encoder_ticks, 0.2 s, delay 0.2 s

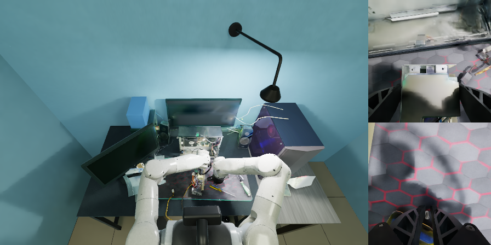R joints -161 60 122 -101 160 26 -35, 358 -171 13, -3 0 -100, 12 -99 0, 10. L joints 5 -86 21 -71 -149 21 58, 491 -66 52, 34 -6 -94, -18 -98 0, 68. Camera -50 56 1165, 65 -1 -76, -3 -100 -1
213,2728,3440,902,3863,2342,1655,10,2100,1073,2283,1238,356,2284,2703,68

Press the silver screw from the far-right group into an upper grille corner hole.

213,2727,3439,904,3865,2349,1657,0,2100,1073,2283,1238,356,2284,2703,27
